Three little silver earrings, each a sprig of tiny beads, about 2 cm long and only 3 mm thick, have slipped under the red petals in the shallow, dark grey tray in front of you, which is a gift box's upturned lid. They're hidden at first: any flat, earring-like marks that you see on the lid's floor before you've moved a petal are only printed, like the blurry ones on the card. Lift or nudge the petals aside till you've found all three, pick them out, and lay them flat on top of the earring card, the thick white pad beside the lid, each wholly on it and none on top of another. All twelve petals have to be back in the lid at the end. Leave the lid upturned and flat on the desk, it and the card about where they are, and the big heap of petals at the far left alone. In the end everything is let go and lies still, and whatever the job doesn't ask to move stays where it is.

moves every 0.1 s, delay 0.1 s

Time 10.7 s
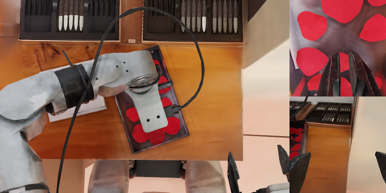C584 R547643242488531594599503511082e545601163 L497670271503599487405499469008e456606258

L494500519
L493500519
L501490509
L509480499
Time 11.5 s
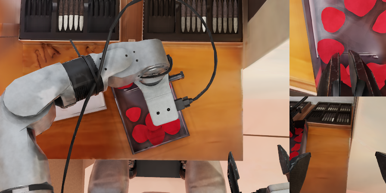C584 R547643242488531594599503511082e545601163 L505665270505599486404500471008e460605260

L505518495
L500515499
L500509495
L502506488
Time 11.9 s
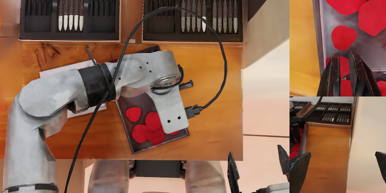C584 R547643242488531594599503511082e545601163 L507670268504599486405500469008e463607259

L504503483
L504503482
L504503481
L504503481
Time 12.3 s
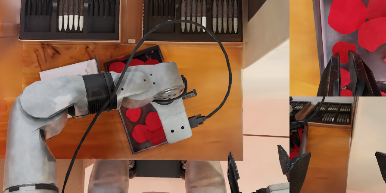C584 R547643242488531594599503511082e545601163 L509670263505599486405500468008e463608259

L500500497
L494498514
L491500523
L492503524
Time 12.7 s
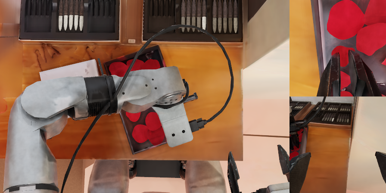C584 R547643242488531594599503511082e545601163 L508669265504599487405499469008e463608259

L493504522
L494503521
L494501519
L494500519
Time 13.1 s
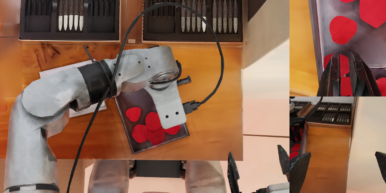C584 R547643242488531594599503511082e545601163 L505670272503599487405499469008e465607259

L494500519
L494500520
L491485508498500500500
L488470497497500500500
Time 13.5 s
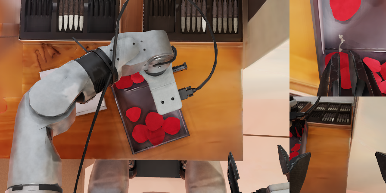C584 R547643242488531594599503511082e545601163 L503669279504599486405500469008e464605260

L485463486495501498500
L485466481493502497500
L492479485495502498500
L498490493497501499500e494491501
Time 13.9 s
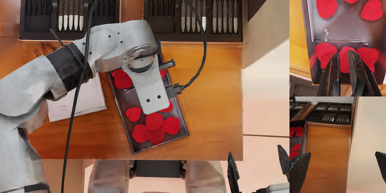C584 R547643242488531594599503511082e545601163 L497658274505598480405499469008e457600260

L502498498e501494502
hold
L499502499
hold
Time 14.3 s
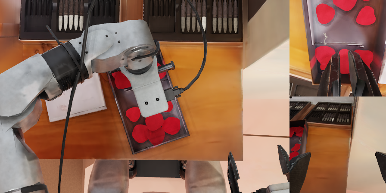C584 R547643242488531594599503511082e545601163 L497657274506598479405499469008e456599261

hold
L507507499500491500507
L516513497499482499507
L519516496498474499500
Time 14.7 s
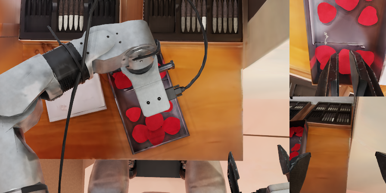C584 R547643242488531594599503511082e545601163 L500659273508598480408499461014e457600260

L517516496497472499500
L516518497498480499500
L516522497499489499500
L510516499500495500500
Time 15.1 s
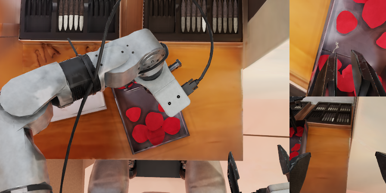C584 R547643242488531594599503511082e545601163 L506665271514597479420499440014e459604260

L501509502
L498503502
L499502500
L499502500
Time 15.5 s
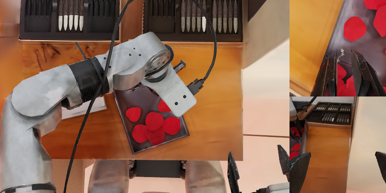C584 R547643242488531594599503511082e545601163 L507667272514597480422499438014e461606260

L499502499
L500502499
hold
hold
hold
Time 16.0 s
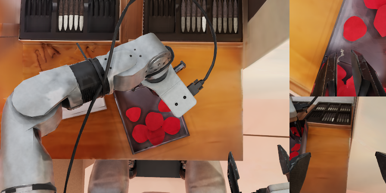C584 R547643242488531594599503511082e545601163 L507667272514597480422499438014e462606260

hold
L500506500
L500512500
L499512501
L499509502
L499506501
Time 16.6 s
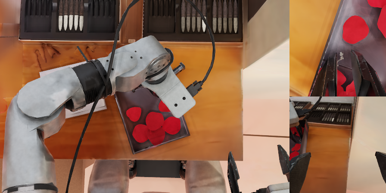C584 R547643242488531594599503511082e545601163 L507671272514597480422498438014e462608259

L500505501
L500503500500501499486
L499502500500500500486
L498502499
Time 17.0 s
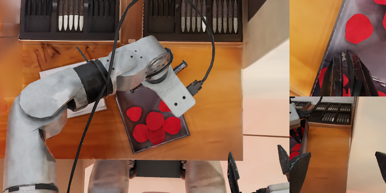C584 R547643242488531594599503511082e545601163 L507672272515597481421500438003e463608259

L498502498
L498502499
L498502499
L498502499
L499502498
L498489498
L498475499
L499465499
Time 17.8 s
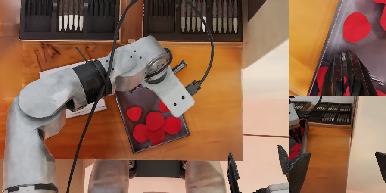C584 R547643242488531594599503511082e545601163 L505670272512597480421497438003e462607259

L504461501
L504473500
L505485500
L504492502
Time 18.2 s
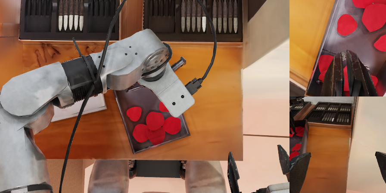C584 R547643242488531594599503511082e545601163 L505662271513597479421497438003e459603260

L504493503
L504493503
L504493504
L503495503
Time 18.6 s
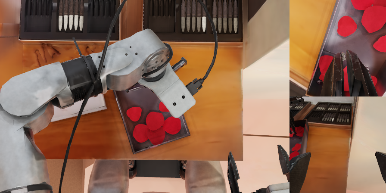C584 R547643242488531594599503511082e545601163 L506661271514597480421498438003e459602260

L501497502
L500498501
hold
hold
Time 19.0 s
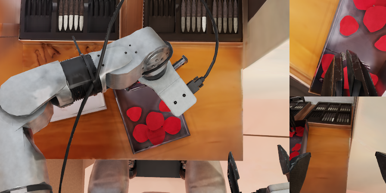C584 R547643242488531594599503511082e545601163 L506660272514597480422499438003e458602260

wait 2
L491500498
L481499497
L463499492500499500498
L450500487
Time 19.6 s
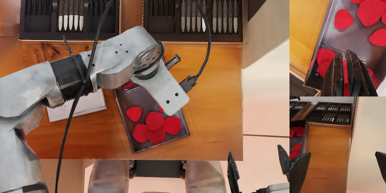C584 R547643242488531594599503511082e545601163 L499659272514597481423499437003e452600258

L442500484500500499498
L442500483500501499498
L441506485
L444511484499501499498
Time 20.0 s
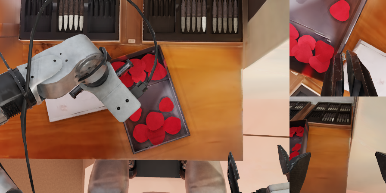C584 R547643242488531594599503511082e545601163 L476658269515597482425500434003e437597250

L461521489
L477528493
L492526496
L493520497
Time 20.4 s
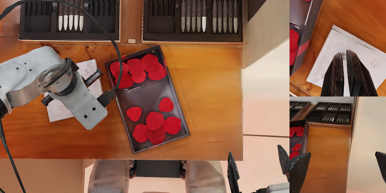C584 R547643242488531594599503511082e545601163 L467665267516597482424501434003e431597245

L496512497499500501514
L496508496499500501509
L496505495499500501505
L497505495
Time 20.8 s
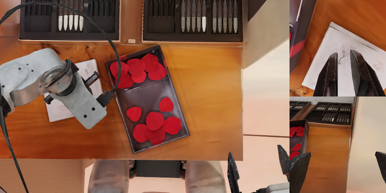C584 R547643242488531594599503511082e545601163 L467667267517597483424501435012e432598245

L497505495
L496505495
L497504497
L498502498
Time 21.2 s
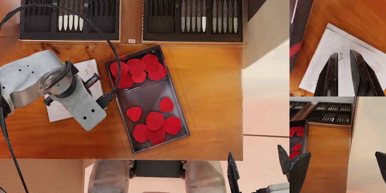C584 R547643242488531594599503511082e545601163 L466668266516597482424500435012e432599245

hold
hold
hold
R505500500 L503488498
R510500500 L505475496
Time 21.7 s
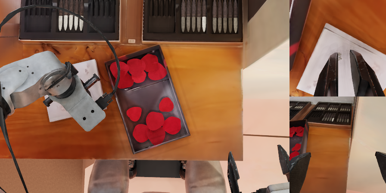C584 R547643242488531594599502512082e546601163 L466668266515597482424500435012e431598245

R515500500 L515471491499502499500
R516499501 L525474487499505498500
R511500501 L533485480498511498500
R506499501 L537492476498515498500
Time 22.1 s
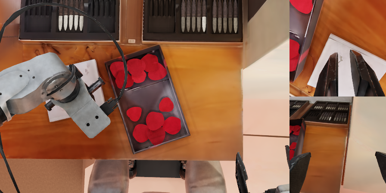C584 R551643242488532594599503512082e548601163 L472659261515597480421499439012e432596246

R503499501 L543497471497518498500
R502499501 L545498469498518499500
R502499501 L544498469498518499500
L541498471498517499500
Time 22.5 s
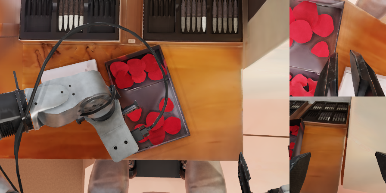C584 R552643242488532594599503511082e548601164 L488659250512595472409500458012e438599251

L529499479499512500500
L519499487500508500500
L508499495501504501500
L504499498
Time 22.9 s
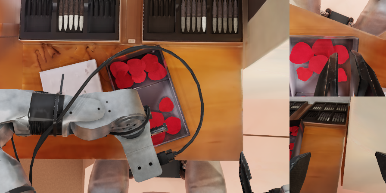C584 R552643242488531594599503511082e548601164 L496659244509595470405500469012e446602256

hold
hold
hold
hold
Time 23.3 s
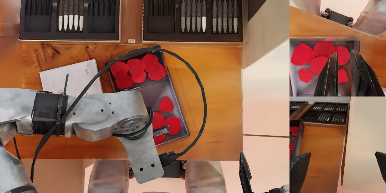C584 R552643242488531594599503511082e548601164 L496659244509595470405499470012e447603256

hold
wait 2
L501511497
L503522495
L503529496
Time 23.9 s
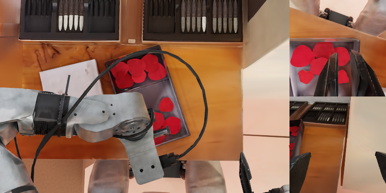C584 R552643242488531594599503511082e548601164 L497661243508595470404499471012e447604256

L501530497
L499522499
L499515499
L497507505
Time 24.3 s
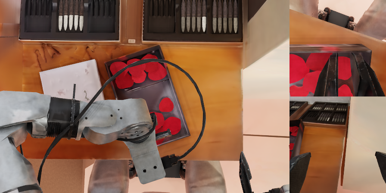C584 R552643242488531594599503511082e548601164 L497669242508595471405499470012e449608255

L496504510
L494502515
L494500517
L495499517
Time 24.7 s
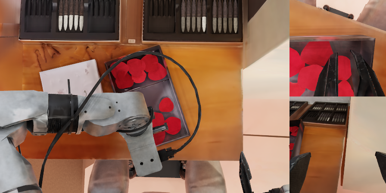C584 R552643242488531594599503511082e548601164 L495671248507595471404498471012e449607255

L495499517
L495499518
L495499518
L501488507
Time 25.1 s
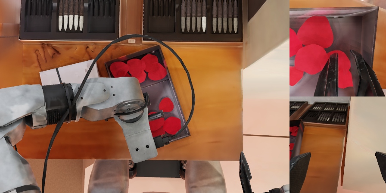C584 R552643242488531594599503511082e548601164 L493671253507595471404499471012e449606256

L508478497
L523481480
L535490470
L530505474
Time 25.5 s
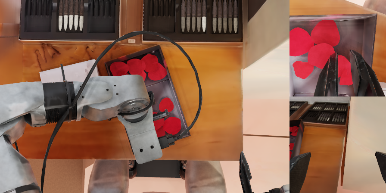C584 R552643242488531594599503511082e548601164 L500665248508595471404499472012e451605257

L518515483
L505517495
L501512500
L497506507
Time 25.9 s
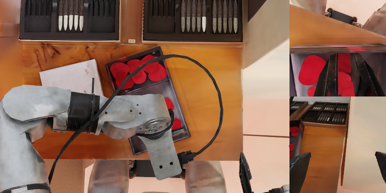C584 R552643242488531594599503511082e548601164 L504669244508595471405499470012e456609257

L496503512
L495502517
L493501521
L492501524
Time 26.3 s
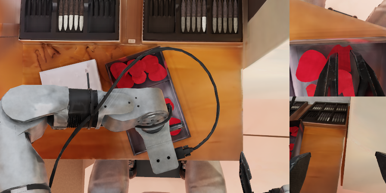C584 R552643242488531594599503511082e548601164 L503670247508595469404500473012e456608258

L491501524
L491501524
L490502525500497501500
L498492514500496501500
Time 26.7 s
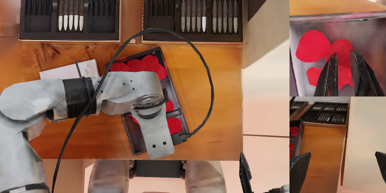C584 R552643242488531594599503511082e548601164 L502670254509595469403501474012e456607258

L505482502501496502500
L523483484500497501500
L540489470e525510502
L535504475
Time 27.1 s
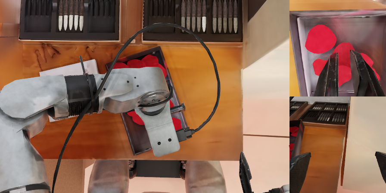C584 R552643242488531594599503511082e548601164 L508666250508595470404499472012e459607259

L522514485
L508515497501497500500
L502512501
L498506507
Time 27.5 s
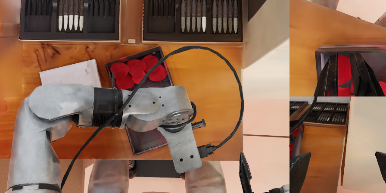C584 R552643242488531594599503511082e548601164 L513670247508595470404498470012e465610258

L497503512
L496501515
L495500518
L496499519
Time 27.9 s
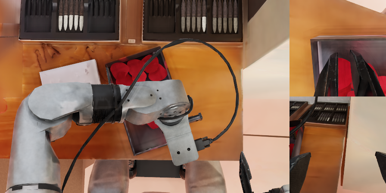C584 R552643242488531594599503511082e548601164 L511671251508595471404499471012e464610258

L497498518
L496498518
L496498518
L492483511501499499500
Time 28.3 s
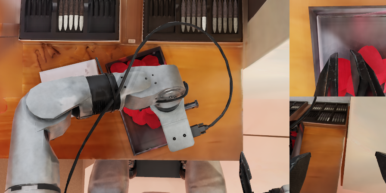C584 R552643242488531594599503511082e548601164 L510671257508595471404499471012e463608259

L488468503502499500500
L481463496504500500500
L477468493504500500500
L485481494
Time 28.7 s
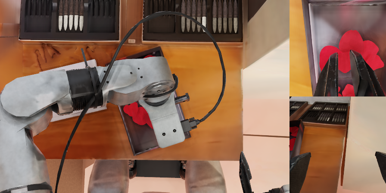C584 R552643242488531594599503511082e548601164 L502661259506597476405498470012e457603260

L496490496
L503496498
L502497501
L502497501
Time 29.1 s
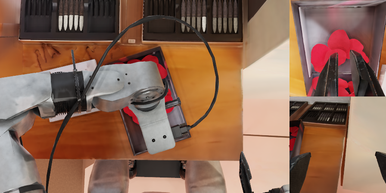C584 R552643242488531594599503511082e548601164 L501659257506597476404499471012e453601259

L502497501
L501498501
hold
hold
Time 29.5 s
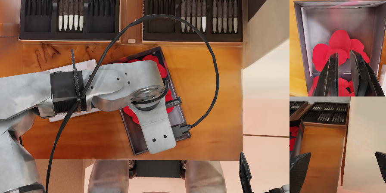C584 R552643242488531594599503511082e548601164 L501659258507597476404499471012e453601259

hold
L513509501500500500488
L526518501500500500488
L526528503
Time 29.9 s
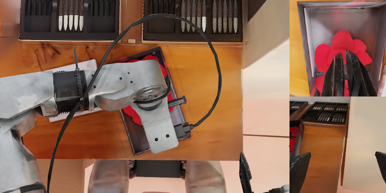C584 R552643242488531594599503511082e548601164 L506660257508597475404500472000e456603259

L516533505
L505526505
L498518504
L489510499
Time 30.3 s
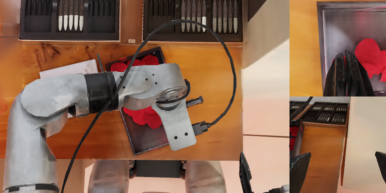C584 R552643242488531594599503511082e548601164 L510668259507597476405500469000e462607259

L483506495
L479503491
L480503490
L480503489
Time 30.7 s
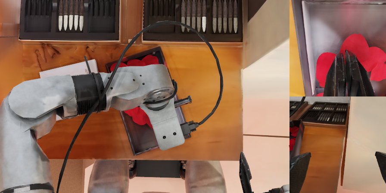C584 R552643242488531594599503511082e548601164 L504669258507597476405500469000e458607259

L481503489
L489490494
L498477500501501501500
L507471508
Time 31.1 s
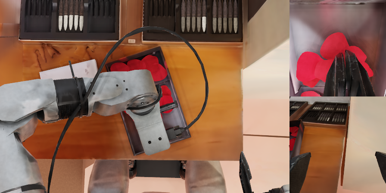C584 R552643242488531594599503511082e548601164 L499666257507597477405500470000e453605258

L510473513501500500500
L507485509
L503494503
hold
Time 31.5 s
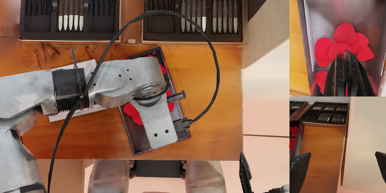C584 R552643242488531594599503511082e548601164 L502659260507597479405500469000e454601260

hold
hold
L501505496500501501540
L500509493501501501540
L499515490502500502539
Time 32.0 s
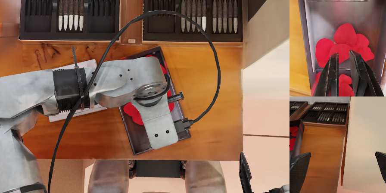C584 R552643242488531594599503511082e548601164 L502660259506597478405500470031e455602259

L498520487503500502519
L499520490503500501506
L499518493
L499518497
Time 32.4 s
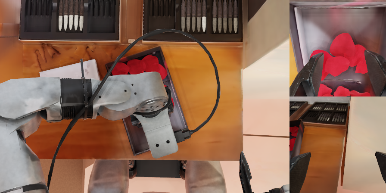C584 R552643242488531594599503511082e548601164 L502666256506598481405500470049e455605259

L499519498
L498516500
L498511499
L498507499500501501481
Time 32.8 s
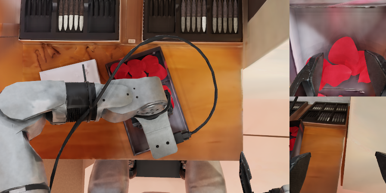C584 R552643242488531594599503511082e548601164 L502670256506598481405500469049e456607258

L499505498500501501481
L499504498500501501489
L498503498
L498503498
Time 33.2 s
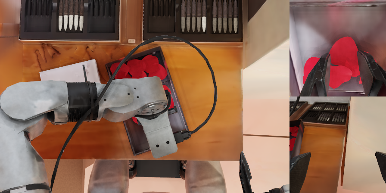C584 R552643242488531594599503511082e548601164 L502671256505598481405499470030e456607258

L498503498
L499502498
hold
hold
